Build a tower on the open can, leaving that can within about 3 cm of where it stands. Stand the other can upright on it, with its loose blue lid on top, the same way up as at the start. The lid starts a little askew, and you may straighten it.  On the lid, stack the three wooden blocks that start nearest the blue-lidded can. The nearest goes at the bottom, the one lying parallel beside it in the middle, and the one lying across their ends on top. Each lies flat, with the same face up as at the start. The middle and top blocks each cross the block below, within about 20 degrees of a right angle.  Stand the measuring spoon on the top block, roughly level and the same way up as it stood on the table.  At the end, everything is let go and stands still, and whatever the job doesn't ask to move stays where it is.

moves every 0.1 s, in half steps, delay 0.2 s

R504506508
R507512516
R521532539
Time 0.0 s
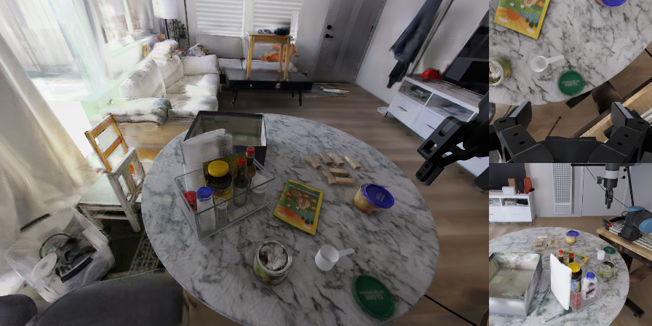C539 R585551307500600499600500495085

R528546555500498500500
R543568582500492500500
R549578594500488500500
R556588604498486500500
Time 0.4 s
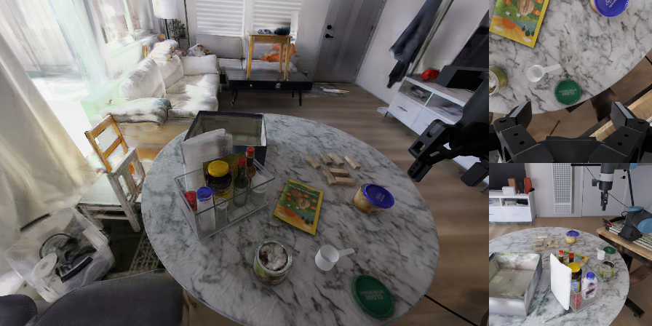C539 R589556315500600500600500496085

R556588606498486500500
R556590608498484500500
R556590606500484500500
R556590604498484500500
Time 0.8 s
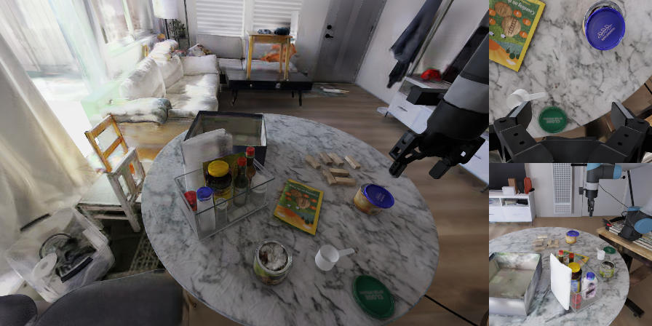C539 R598571334500600500600500504085

R556588602498486500500
R547576588498490500500
R539566575
R526544551
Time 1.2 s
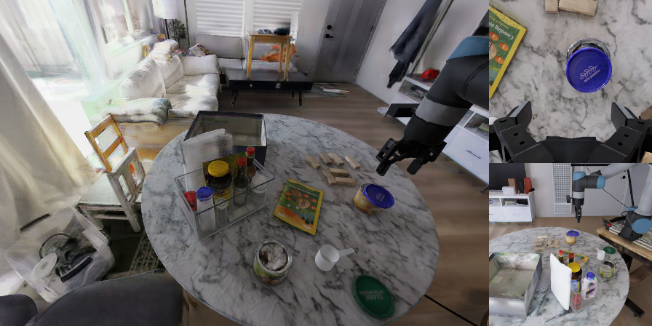C539 R608586353500600500599500514085

R519530535
R510512512
R506508504
hold
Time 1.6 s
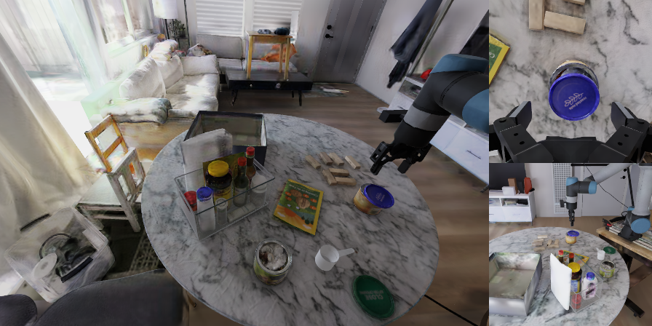C539 R612593362500600500599500515085

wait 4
R500508506
R498514514
R497532534
R494544548500504500500
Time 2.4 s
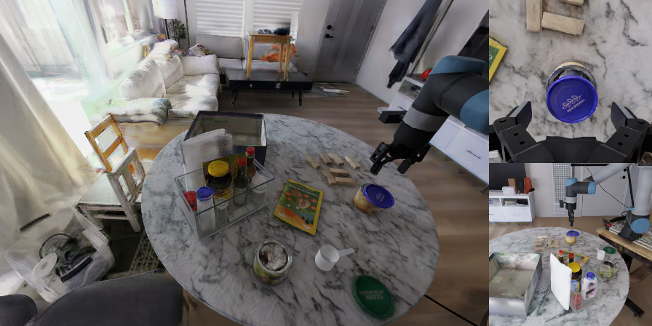C539 R613594363500600500599500515085

R494564550
R495574542
R495586524
R496588512
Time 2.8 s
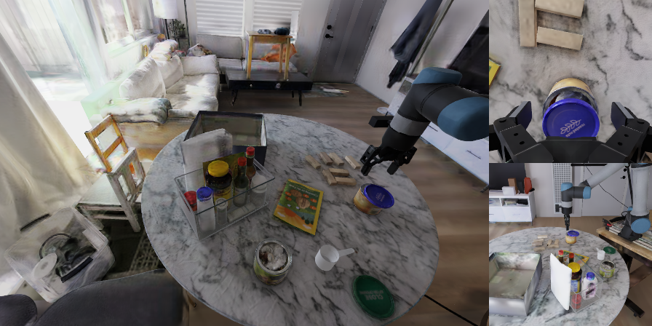C539 R612603370500600500599500513085

R496574498
R498562496
R498542486
R501536478
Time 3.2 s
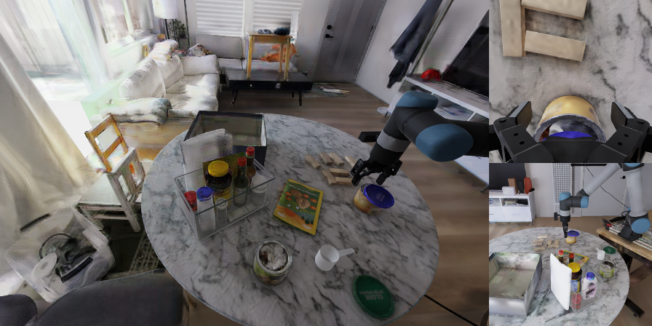C539 R612617373500600500599500513085

R501518472
R503508472
R501498482
R500496492
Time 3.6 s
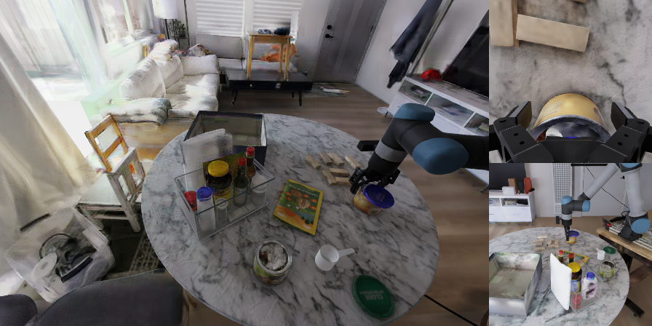C539 R612623369500600500599500513085

R500494500500500500460
R500492500500500500460
R500492500500500500460
R500494502502500500460
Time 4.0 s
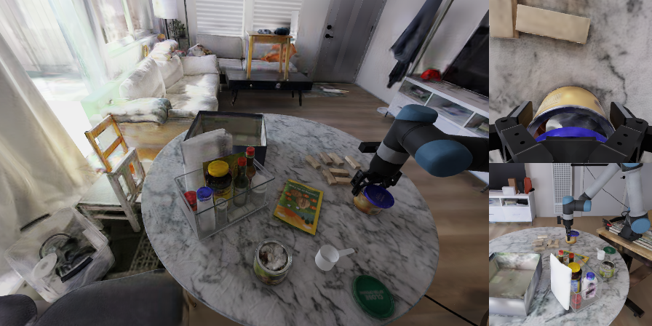C539 R612622367500600499599500513081

R500496502502500500460
R500496502502500500460
R500496502
hold
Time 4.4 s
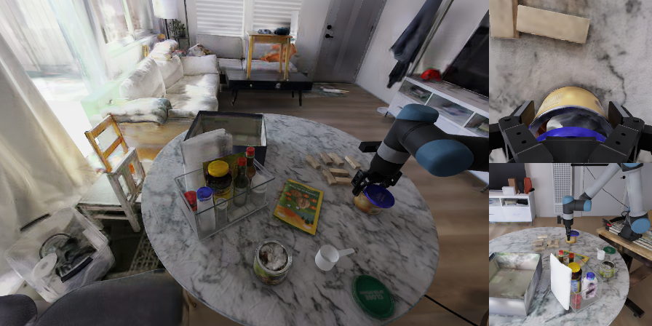C539 R613622367500600500599500513079

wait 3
R500492500
R500486500
R500466500
R498452500
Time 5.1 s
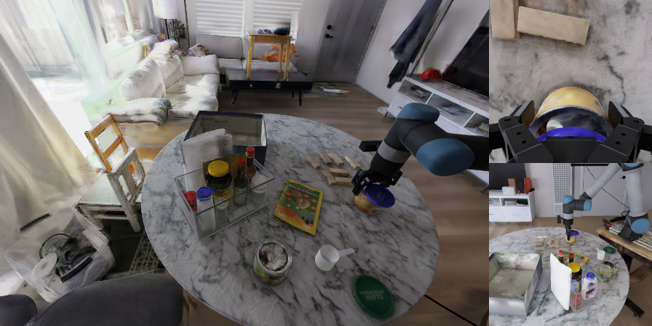C539 R613621368500600500599500513079

R488430492
R479420483
R453418460500490500490
R436426446500482500490
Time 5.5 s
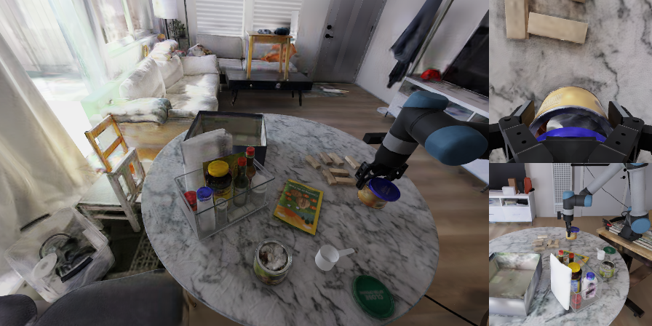C539 R612612367500600500599500513078

R415446427500464500490
R409460423500456500490
R403480415500444500490
R403488415500442500490
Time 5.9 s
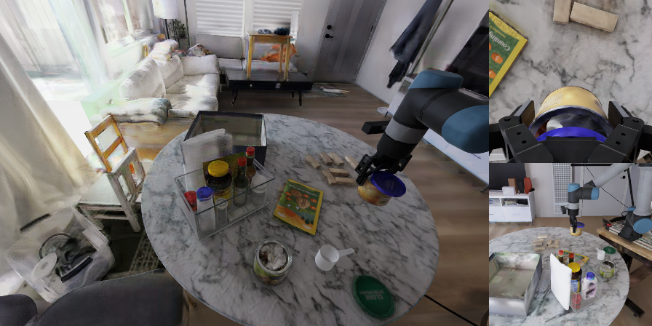C539 R600599357500600500596500527078

R403500413498438500490
R403502415498438500490
R403504413498438500490
R403502413500440500490
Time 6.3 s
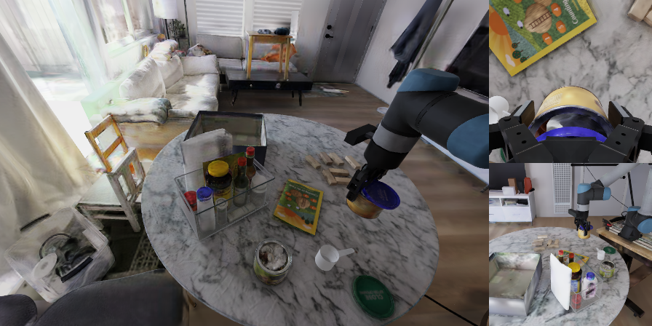C539 R583597342500600500581500559079

R405502413500440500490
R405502413500440498490
R405502413500442498490
R405502413500446500490
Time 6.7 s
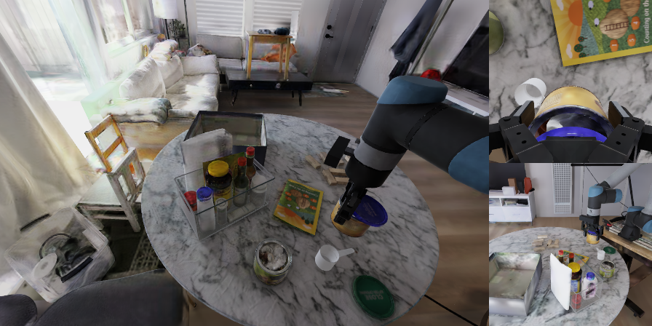C539 R566597327500600500553500585079

R413502423500460500490
R420502431500470500490
R436502446500484498490
R448504454498490500490
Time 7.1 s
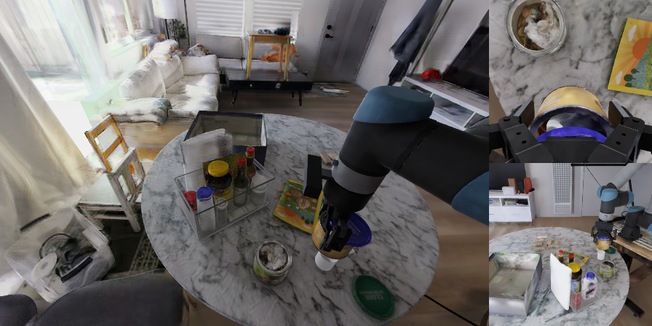C539 R550597312500600500525500597079

R465502471
R477502479
R490502490
R494504494
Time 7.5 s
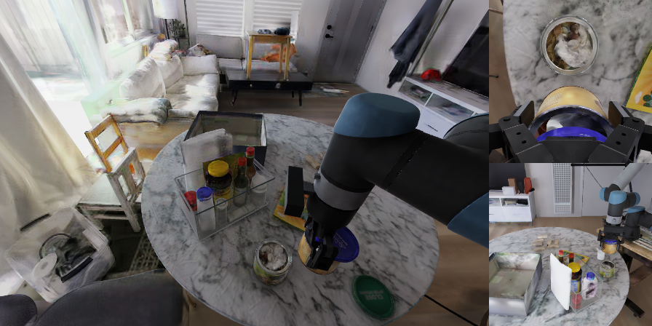C539 R541597305500600500519500598079

hold
hold
hold
hold
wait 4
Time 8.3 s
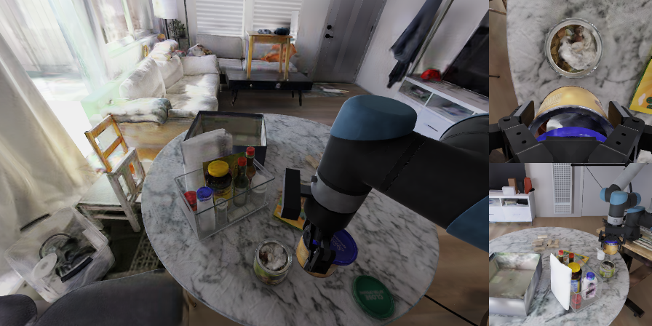C539 R540597304500600499519501598079

R494500502
R488500504
R470502509
R456504510
R433506516
R423508515
R423518517
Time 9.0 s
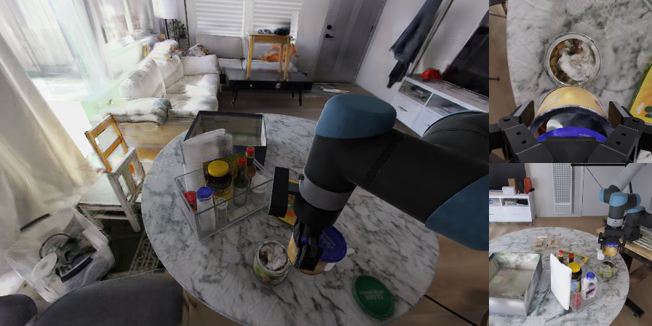C539 R534598306500600499519501598079

R433528514
R458534509
R474534505
R492526502
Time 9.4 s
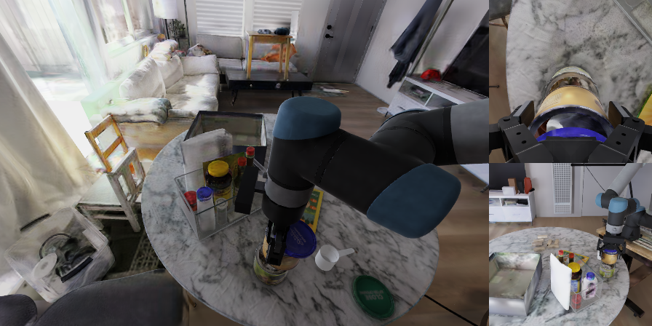C539 R521601308500600500519500598079

R498522500
R502510498
R502506498
hold
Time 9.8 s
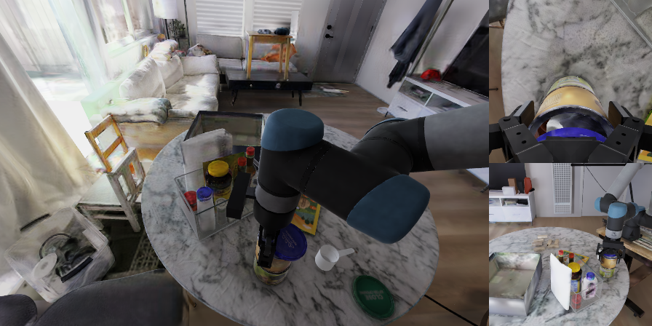C539 R519605309500600500519500598079

hold
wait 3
R502502498500500500514
R502502498500500500506
R502490500500500500506
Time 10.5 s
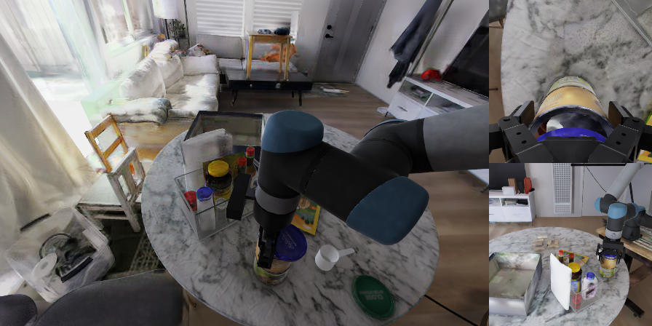C539 R519606309500600500519500598079

R500478500
R502448500
R502426500
R532428495502500500493
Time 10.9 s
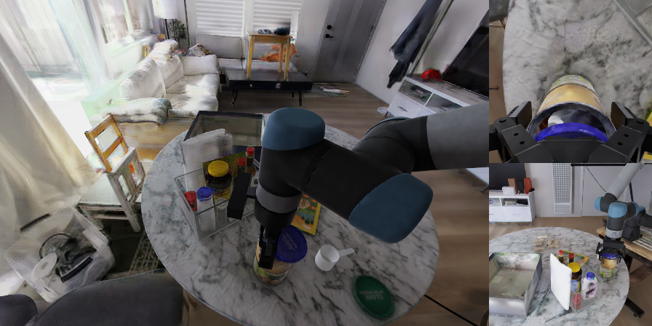C539 R519604309500600499519501598085

R560448492502500500493
R587476487502500500493
R591486485
R579508487
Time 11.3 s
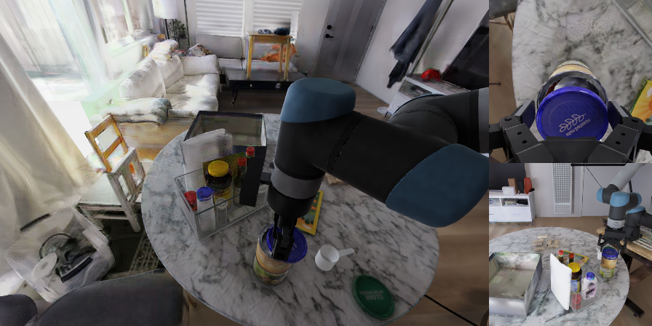C539 R526594307501600500519500598078

R562520490
R530532497
R512534498
R488528504
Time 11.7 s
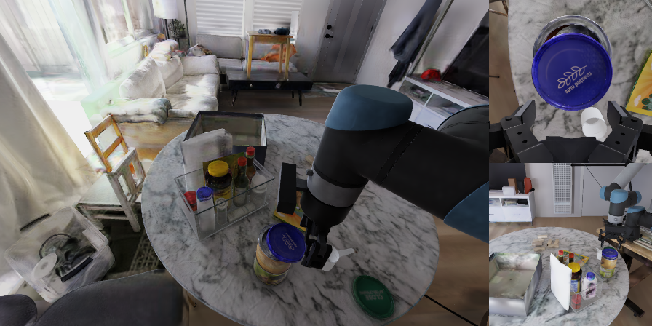C539 R539596305501600500519500598077

R480522505
R468510507
R466504509
R466500507
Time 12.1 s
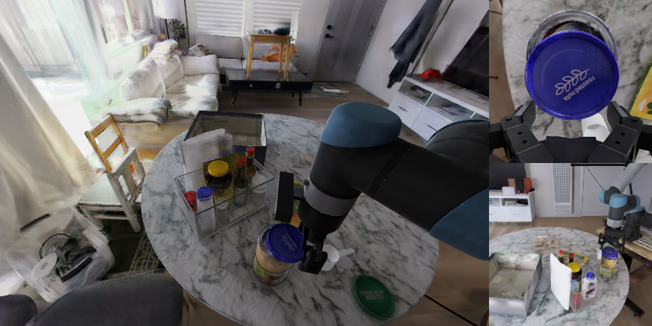C539 R538600305501600500519500598077

R470500507
R482498503
R492498504
hold
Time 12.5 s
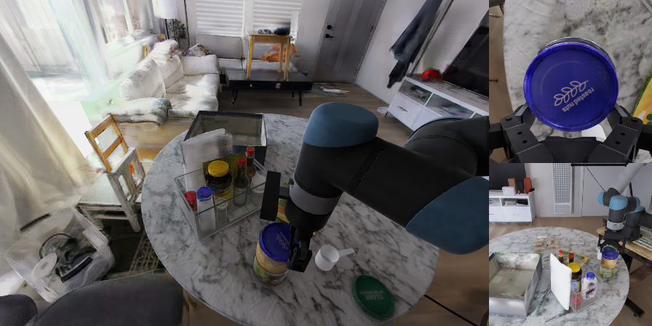C539 R532601306500600500519500598077

hold
R508498500
R518498497
R544486492
R562474488
R590472515
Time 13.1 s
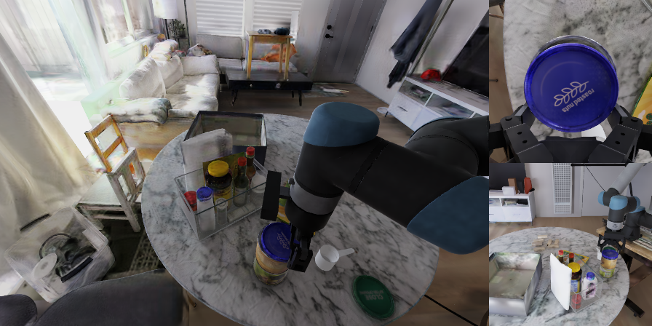C539 R534601306501600500519500598077

R601478542
R605498580
R597508595
R590522609500498500463
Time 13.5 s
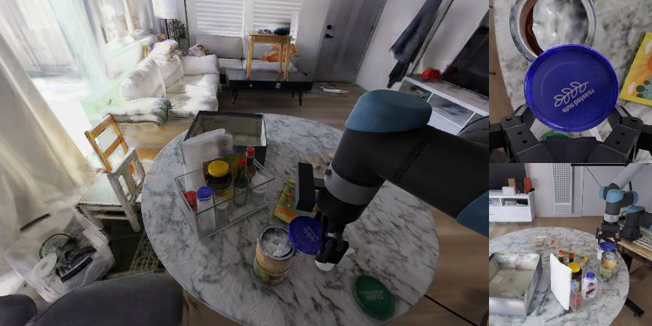C539 R549596310500600500519500598077

R588522611500496500463
R586524611500492500464
R586524615500492500466
R586524613500492500466
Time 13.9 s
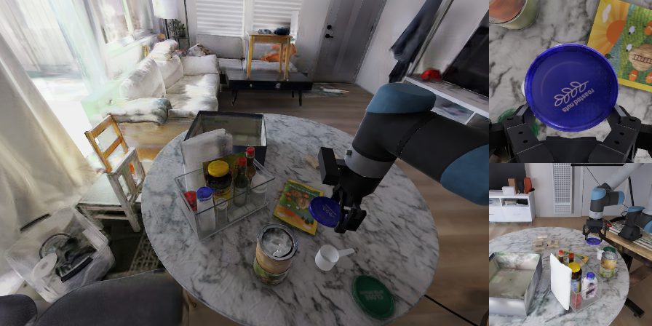C539 R565600328500600500518500598075

R586524615500492500466
R586522615500492500490
R586524615500492500490
R586524615500492500490
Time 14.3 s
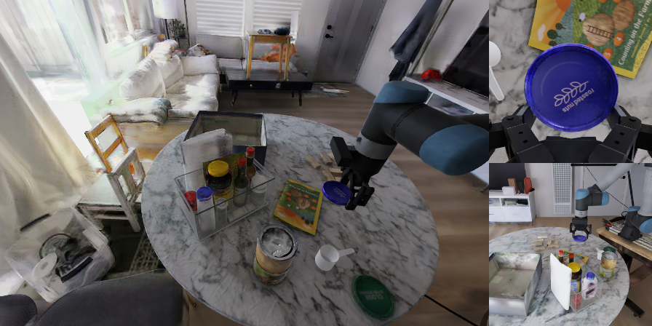C539 R580604348500600500512500599075

R586524615500492500490
R584522613500494500490
R582522609500494500490
R571520593
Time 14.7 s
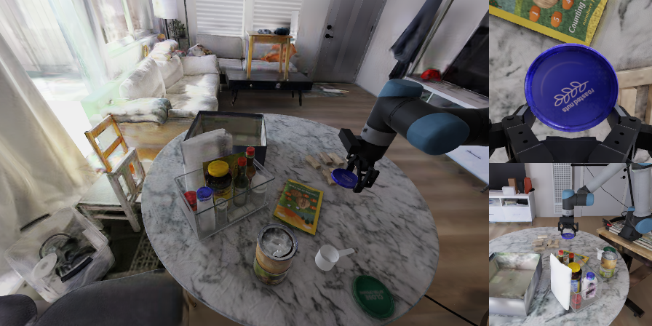C539 R595608369500600499507501600075

R559518578
R540512551
R529508535
R513502514
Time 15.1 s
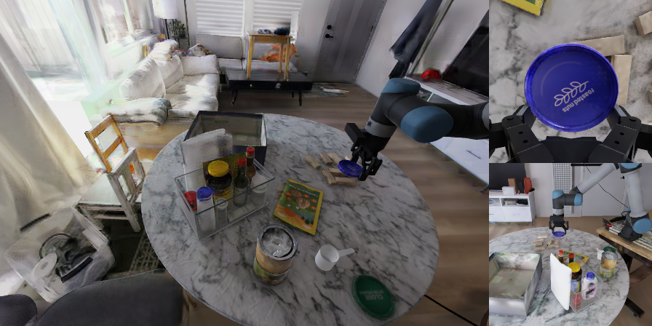C539 R607612385500600500505500600075

R508502506
hold
hold
R502492502
